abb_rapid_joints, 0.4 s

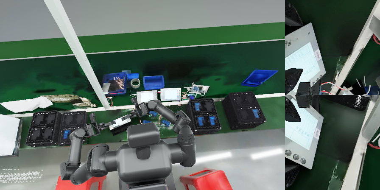R joints -44 -16 56 -73 -94 58 -12, 398 128 44, -3 72 -70, 39 -63 -67, 85. L joints 11 43 8 -103 94 65 9, 361 243 49, 39 -60 -70, 5 -75 66, 85. Camera -118 0 1409, 48 -3 -88, -10 -100 -2
T_ROB_R: MoveAbsJ [-43.7,-16.5,55.6,-73.3,-94.4,58.0,-12.3], vmax, fine, tool0;
T_ROB_R: g_MoveTo 84.6;
T_ROB_L: MoveAbsJ [11.0,43.3,7.7,-103.1,93.6,65.2,9.5], vmax, fine, tool0;
T_ROB_L: g_MoveTo 85.2;

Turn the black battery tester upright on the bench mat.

T_ROB_R: MoveAbsJ [-45.2,-18.1,57.5,-76.0,-99.0,56.7,-13.9], vmax, fine, tool0;
T_ROB_R: g_MoveTo 80.0;
T_ROB_L: MoveAbsJ [12.2,43.4,9.7,-105.8,95.9,65.6,10.6], vmax, fine, tool0;
T_ROB_L: g_MoveTo 80.2;
